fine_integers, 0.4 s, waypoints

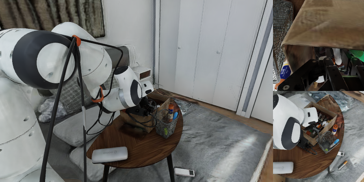R 592 37 57, 45 -11 -88, -2 99 -13, 26. Camera -38 -365 586, 71 54 -46, 59 -81 -5
59221,3707,5674,-626,26666,-1672,2560

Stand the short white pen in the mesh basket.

57590,4254,5474,-669,26639,-1630,2572
